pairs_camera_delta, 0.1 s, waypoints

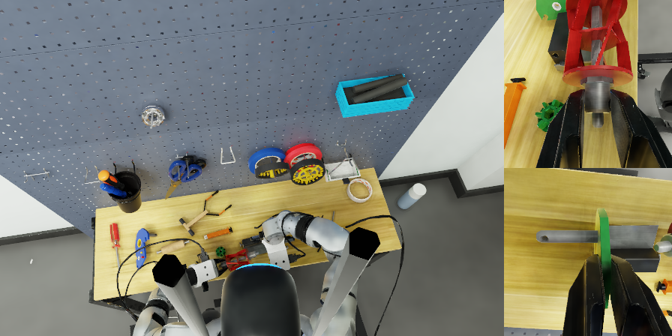R 56 227 1044, 0 45 89, -97 23 -11, 6. L -83 288 1060, 78 -13 61, 33 92 -21, 18. Camera 1128, 1 -43 -90

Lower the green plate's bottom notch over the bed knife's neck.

R: position x=+1 y=+2 z=+0 rotation rx=-0.4 ry=+0.0 rz=+0.2 grip=-6 | L: position x=-1 y=+0 z=+0 rotation rx=+0.1 ry=+0.2 rz=-0.4 grip=-15
